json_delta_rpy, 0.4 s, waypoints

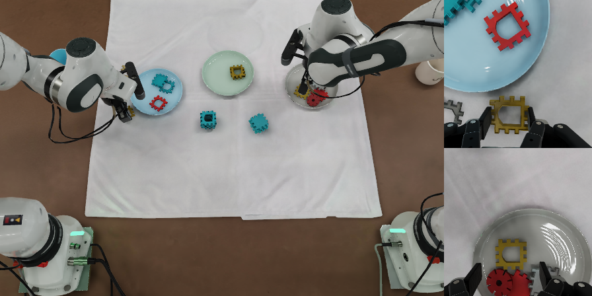R 499 -249 59, 0 0 -100, 90 -44 0, 75. L 416 365 32, -1 -2 -100, -93 -37 1, 50. Camera -86 26 1031, 34 1 -94, -1 -100 -2

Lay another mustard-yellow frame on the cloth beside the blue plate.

{"right": {"position": {"x": -0.2, "y": -0.3, "z": 0.1}}, "left": {"position": {"x": -13.0, "y": 8.7, "z": -12.3}, "rotation": {"roll": 1.1, "pitch": -0.4, "yaw": -0.1}, "grip": 0.34}}
